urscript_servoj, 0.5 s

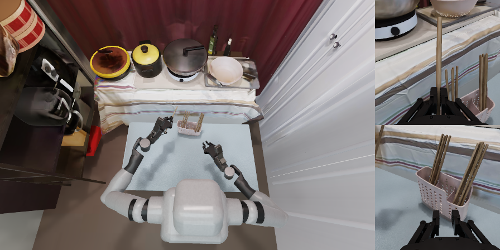R joints -11 48 -37 -117 34 2 -13, 397 -91 245, 82 51 -27, 53 -85 -2, 18. L joints -11 46 25 -107 -40 16 -7, 538 142 348, 81 -54 -22, -57 -82 -9, 5. Camera 55 46 1390, 38 -1 -92, 2 -100 2
servoj([-0.1840, 0.8426, -0.6380, -2.0417, 0.5935, 0.0354, -0.2213]) # right
rq_move(191) # right
servoj([-0.1861, 0.8011, 0.4364, -1.8644, -0.6949, 0.2745, -0.1154]) # left
rq_move(238) # left

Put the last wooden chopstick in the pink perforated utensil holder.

servoj([-0.1025, 0.8687, -0.6208, -1.8552, 0.6110, 0.0483, 0.0447]) # right
rq_move(192) # right
servoj([-0.2923, 0.3746, 0.5674, -1.3853, -0.4541, -0.2464, -0.0879]) # left
rq_move(255) # left
